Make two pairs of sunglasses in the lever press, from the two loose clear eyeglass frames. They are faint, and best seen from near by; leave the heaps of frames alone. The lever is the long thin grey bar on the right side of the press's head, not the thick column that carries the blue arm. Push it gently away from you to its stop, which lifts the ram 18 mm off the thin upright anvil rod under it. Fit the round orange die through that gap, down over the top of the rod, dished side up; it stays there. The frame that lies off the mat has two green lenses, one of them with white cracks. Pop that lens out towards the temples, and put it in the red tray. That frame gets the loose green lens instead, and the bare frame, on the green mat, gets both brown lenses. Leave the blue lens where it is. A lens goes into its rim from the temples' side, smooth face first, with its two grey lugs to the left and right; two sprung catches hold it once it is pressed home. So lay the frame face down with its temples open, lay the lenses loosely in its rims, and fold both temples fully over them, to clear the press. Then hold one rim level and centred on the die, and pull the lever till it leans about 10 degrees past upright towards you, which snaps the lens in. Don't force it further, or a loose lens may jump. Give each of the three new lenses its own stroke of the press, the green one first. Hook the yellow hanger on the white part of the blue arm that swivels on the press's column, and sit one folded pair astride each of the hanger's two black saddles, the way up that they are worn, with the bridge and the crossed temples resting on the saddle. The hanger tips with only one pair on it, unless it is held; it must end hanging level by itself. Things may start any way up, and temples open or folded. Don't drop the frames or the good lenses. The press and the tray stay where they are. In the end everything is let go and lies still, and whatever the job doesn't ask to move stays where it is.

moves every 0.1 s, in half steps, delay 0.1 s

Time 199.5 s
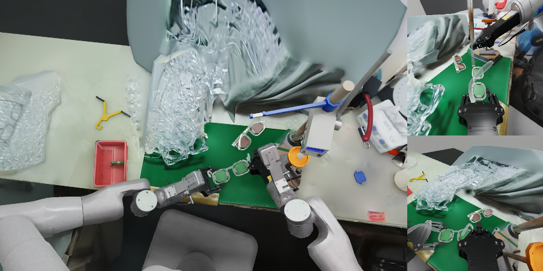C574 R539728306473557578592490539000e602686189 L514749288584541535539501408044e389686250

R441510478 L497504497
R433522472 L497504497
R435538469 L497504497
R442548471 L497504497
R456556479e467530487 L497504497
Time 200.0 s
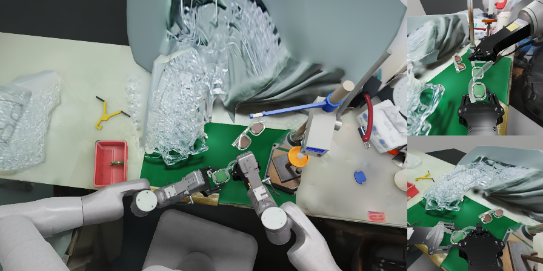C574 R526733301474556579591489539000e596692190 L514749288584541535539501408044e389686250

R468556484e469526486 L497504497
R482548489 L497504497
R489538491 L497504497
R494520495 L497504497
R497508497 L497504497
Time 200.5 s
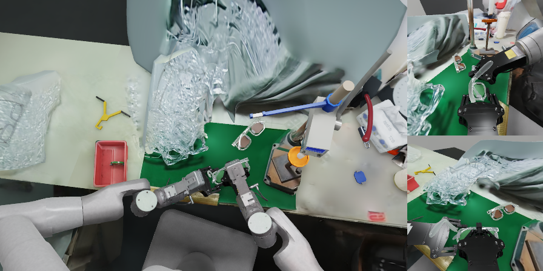C574 R520743299473556578592489539000e591696188 L514749288584541535539501408044e389686250

R505492482 L497504497
R510478470 L497504497
R504470463 L497504497
R496470464 L497504497
R462476461 L497504497
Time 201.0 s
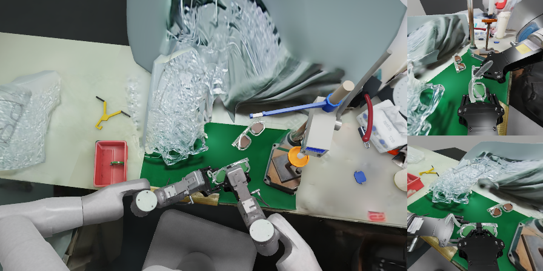C574 R520739293473556578591489539000e592695185 L514749288584541535539501408044e389686250

R435480463 L497504497
R410480457 L497504497
R406480457 L497504497
R424486474e444534493 L497504497
R445490491e453526497 L497504497
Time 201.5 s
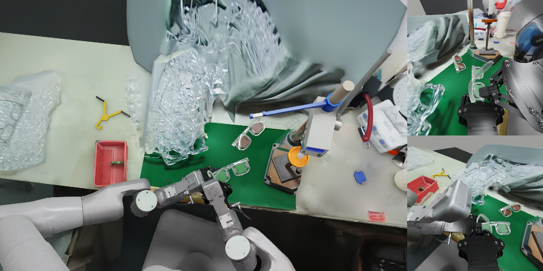C574 R504734285474557578591488539000e584701184 L514749288584541536539501408044e389686250

R469496515 L497504497
R482498530 L497504497
R508494533 L497504497
R525490528 L497504497
R555496530 L497504497
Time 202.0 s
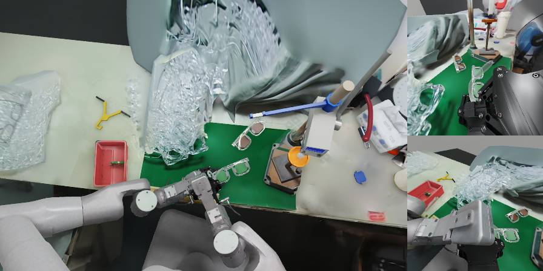C574 R499733289472557578591490539000e578704187 L514749288584541535539501408044e389686250

R570502532 L497504497
R579514535 L497504497
R577530534 L497504497
R566544525 L497504497
R554550520 L497504497
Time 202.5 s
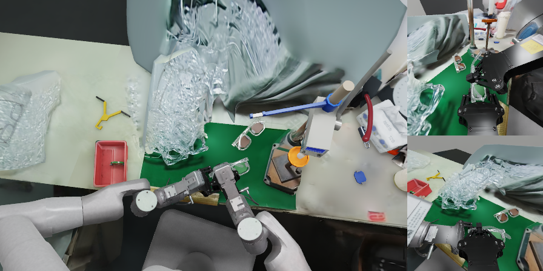C574 R513736296472556578591491540000e587699187 L514749288584541536539501408044e389686250

R535542513 L497504497
R526536509e498502492 L497504497
R513522502e495504491 L497504497
R508512498 L497504497
R503506497 L497504497
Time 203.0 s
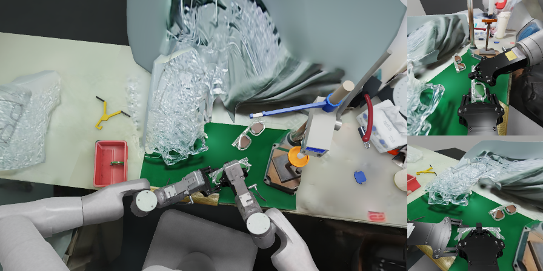C574 R519743299473556578591490539000e589698186 L514749288584541535539501408044e389686250

R504506499 L497504497
R504506499 L497504497
R503504497 L497504497
R503504497 L497504497
R501504498 L499504498
R502504499 L499504498
L498504499
L498504499
L498504499
L498504499
L498504499
L498504499
R504488493 L498504499
R504476486 L498504499
R506456479 L498504499
R505434480 L498504499
R504442484 L498504499
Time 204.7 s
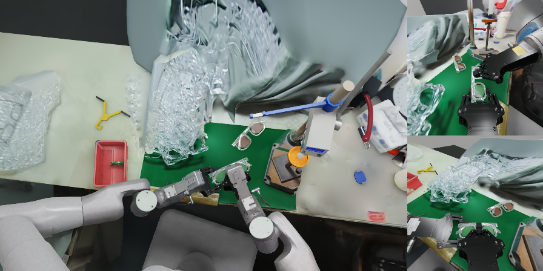C574 R521740295474558577591490539000e591697184 L514749288584541535539501408044e389685250

R500454487 L498504499
R513468488507498504540 L498488499
R528474488508494506540 L498472499
R560476476509490508536 L502460499
R581466472514488511516 L507450504
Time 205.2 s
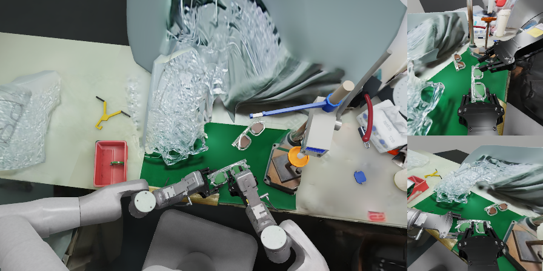C574 R526732290469554578590492542034e597690178 L512748287583544535538500408044e388684250

R604470465515488508505e565396431 L510458507
R610472464515484510500e553392439 L509472510
R617482472514484513500 L512464513503502497490
R622488481515484514500 L517446516503504497490
R620492496517484514500 L523418522507508494490
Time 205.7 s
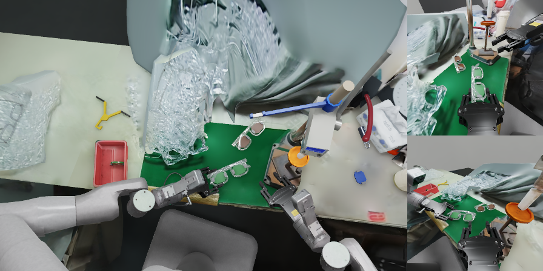C574 R551725283451537579584498554044e611668165 L513743287583545534538500407044e387681251

R619496509516484512500 L524404524507510496490
R607496523516488512500 L517396530507512496490e490478507
R598494536516492512500 L513394530509512495490e489478505
R568494532514494511500 L506398534509512495490
R546490530512498507500e483544526 L507398531509514495490
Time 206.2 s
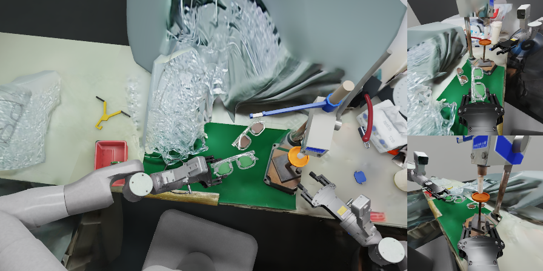C574 R578726284437523574576501564044e611669168 L515725291586545526528502404044e385676253

R518488520507498504500 L516404539512514497490
R501488512 L527412536510516497490
R493488506 L546426537510514497490
R493488506 L563436536509514495490e554532541
R493488506 L579450529507512496490e569542542
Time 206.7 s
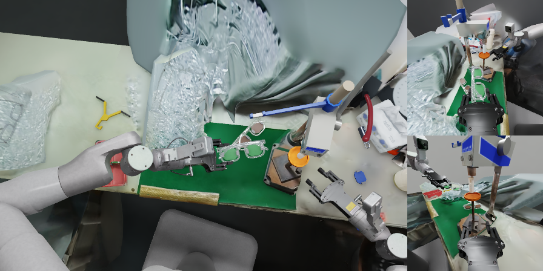C574 R583726286436519575576501565044e609674171 L520709299588546516515506401044e389673260

R493488506 L586460529507510494490
R495492504 L590466522507510494490
R497494503 L589476520505508496490
R499496502 L589478513505508496490
L589480513505508496490
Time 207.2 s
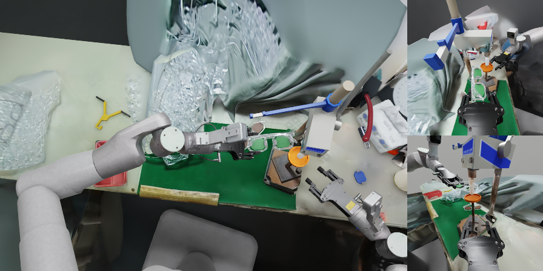C574 R582725287436518575576501565044e609674171 L540706305589545511507509401044e407681270

L589482513505508496490e584518525
L587484514505506496490e585516521
L571480508503504495490
L554480507503504495490
L530482504503504495490
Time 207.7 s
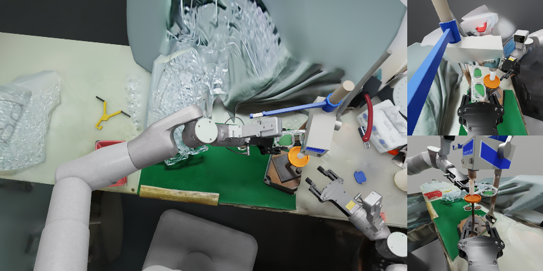C574 R582725287436518574576501565044e609674171 L558706308589545508503510401044e425684276

L515480500503502495490
L508480500
L508480500
L508480500
L508480500
L504484501
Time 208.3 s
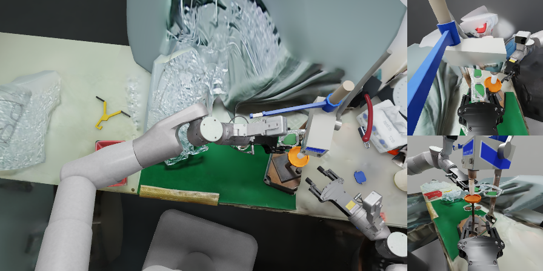C574 R582725287436518574576501565044e609674171 L561706309589545507502511401044e428684277

L502490499
L502494499
hold
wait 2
R510484505
R520468511
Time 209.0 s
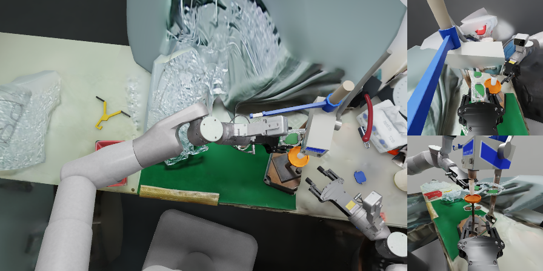C574 R582725287436518574576501565044e609673171 L561704308590544507502511401044e428684277

R535434521498498501500 L506502498508502500490
R544410529496496501500 L512506497515502500490
R545386541496496499500 L511510486510502499490
R540378543494498500500 L507510481
R528368546494498500500 L504512478
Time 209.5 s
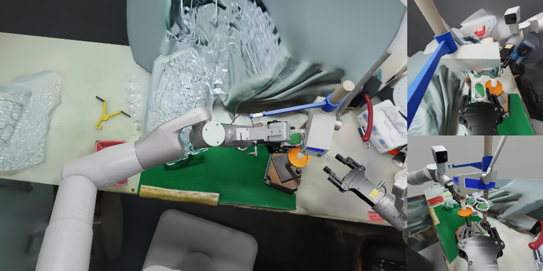C574 R590705293433520572574506567044e613667175 L563704308590542510502519402044e428684277

R520368546492498502500e510484533 L501514475
R512366549491500505500e508492541 L500514477
R505368553489500505500 L498514480497502503490
R502368556489502505500 L499514482490502503490
R501364560490504507500 L501514481484500501490
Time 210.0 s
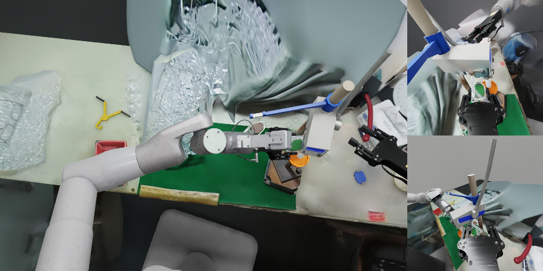C574 R594675305432526568573518566044e615662185 L563705304590542509501518402044e428686276

R501370562487504512500 L506512484484500501490
R503368566486506515500 L508510485484500503490
R506384563485506513500 L509508487486500502490
R506400557487504512500 L513506486489500499490
R498434549493504510496 L512506484489500499490
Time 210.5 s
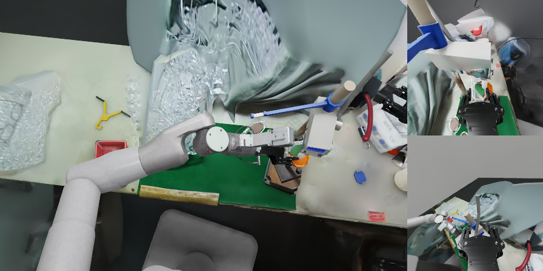C574 R596647320432530567573536558044e615655206 L565707300590543504501506400044e430687275

R488460543498504507500 L511506482490500501490
R471496544 L507506481494500502490
R455516546e486498529 L502506485
R454520541e488500524 L500506487
R465520531 L500508494e504510491
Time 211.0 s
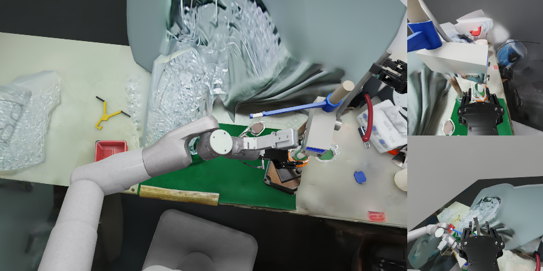C574 R589641331432528568573541556041e611651217 L567707297590543502501502400044e432688274

R480508516 L499508496e504510493
R493506506 L499506496
R502504501 L499506496
R502504501 L499506496
R500504500 L499506496
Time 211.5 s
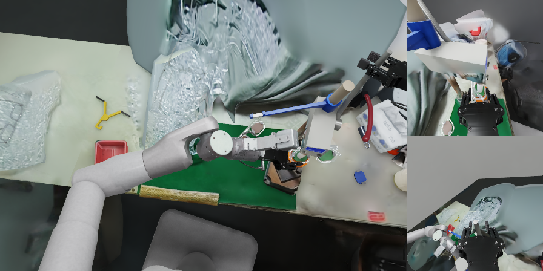C574 R586642334432528568572540556041e610652219 L567707297590543502501501400044e432689273

R500504500
hold
hold
R500502492500500500475
R499500484500500500475
R502500487500500500484
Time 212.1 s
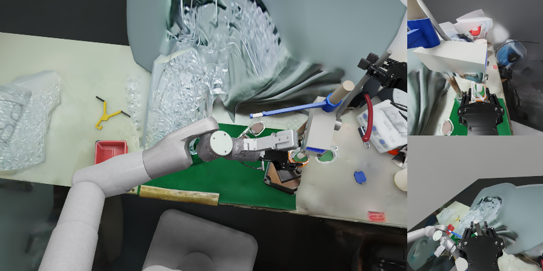C574 R586643333432528568572540556026e610652218 L567707296590543502501501400044e432690273

R503500495
R498492486510500497500
R495486474517500495500
R489480449533500492500
R484474430545500491500
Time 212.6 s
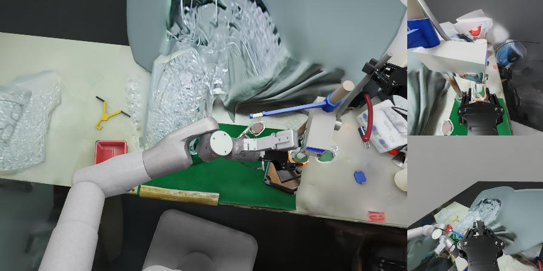C574 R585640329434523571574532559017e612655211 L567707296590543502501501400044e432690273

R479484414550498487500
R477494409552498487500
R479508414545498489500
R479520423538498489500
R484522446524498491500
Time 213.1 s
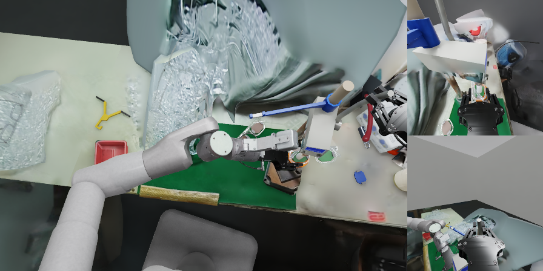C574 R581634309434494575576493565017e615663187 L567707296590543502501501400044e432690273

R490524465513500496500
R493518483506500498500
R491516492
R495508510488496501500
R497506524478496504500
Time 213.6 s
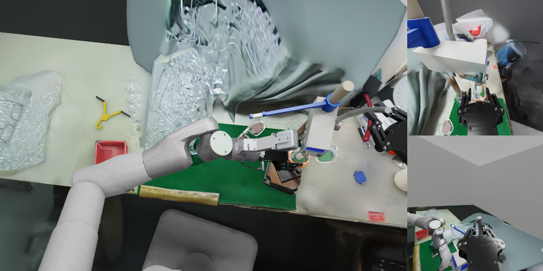C574 R581636304435489575576485563017e615663180 L567707296590543502501501400044e432690273

R504500551467498508500
R514490571457498510500
R523488585451500512500
R524490591450502513500
R520498584455502511500
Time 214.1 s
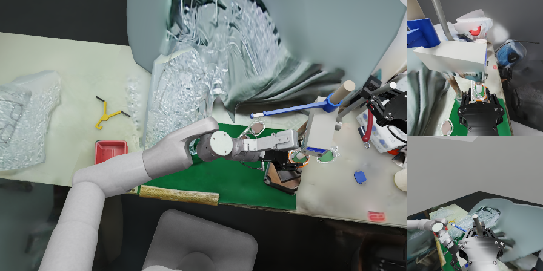C574 R583641319433514573574520564017e615661198 L567707296590543502501501400044e432690273

R516502575461502509500
R511500553473502508500
R508494535483500505500
R507496517492500502500
R507494508
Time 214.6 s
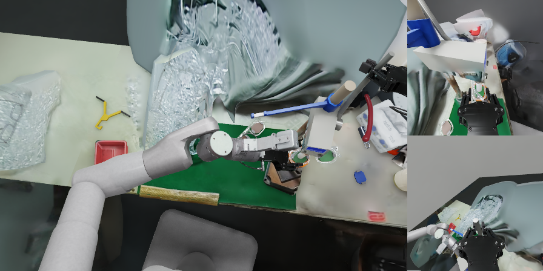C574 R585644332431530566572542556017e611652218 L567707296590543501501501400044e432690273

R504494499504502499500
R503492495506502498500
R502494493
hold
hold
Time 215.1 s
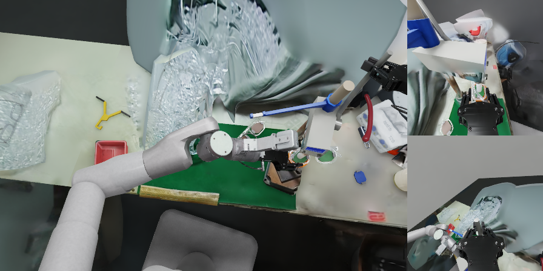C574 R586643332432529567573540556016e611652217 L567707296590543501501501400044e432690273

hold
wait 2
R500500500500500500520 L501496502506500500490
R500500500500500500520 L501494502513500500490
R510496491500500500513 L500494500516500499490
R522492481 L499492502516500499490
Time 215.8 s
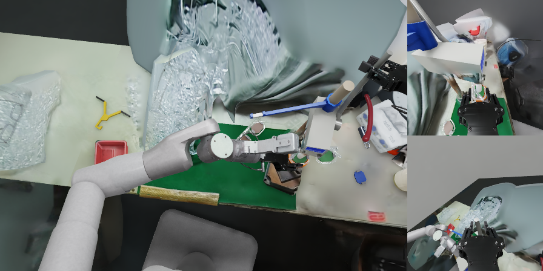C574 R586642332432529568573540556034e611652217 L567707296590543504501506400044e432689273

R536486467 L498492507515500500490
R544482458 L498490513512500499490
R539484464 L492490517508500498490
R528488473 L485492519506500498490
R513496486e510482483 L483492526
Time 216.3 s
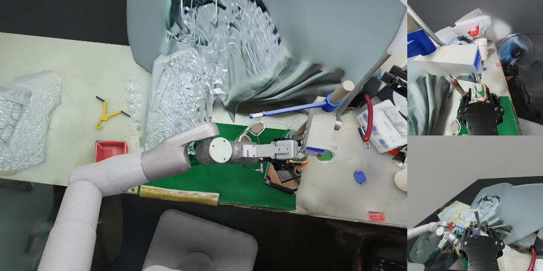C574 R595639324432528568572540556035e614650211 L566707297590543507500515401044e430688274

R503500497e507482488 L485494527
L490494530
L493494533
L496492535
L499490532
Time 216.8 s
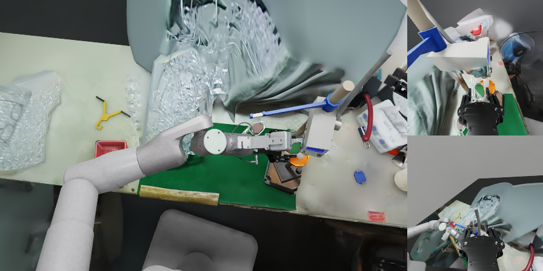C574 R595639323432529568572541556035e615647209 L563707303590543507500517401044e428687275

L497488526
L495486520
Re504488493 L476486511
Re504486493 L458486506
L440488501e446506480
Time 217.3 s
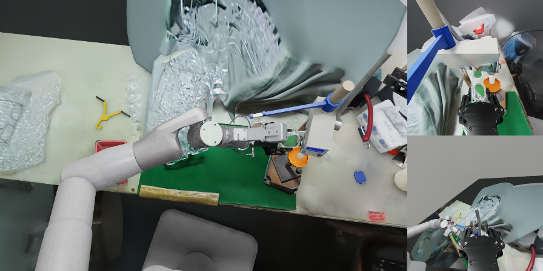C574 R595639323432528567572541556035e615646209 L560706308590543508501517401044e426685275

L428490496e436506475
L422490498
L422490498
L436490496
L449492498
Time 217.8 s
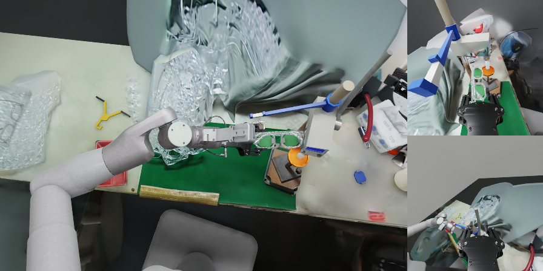C574 R595639323432529567572540556035e616646208 L541705307590543508501517401044e410684270

L475492499
Re503492495 L492494500
Re503492495 L501492498
L502492499
L501492502
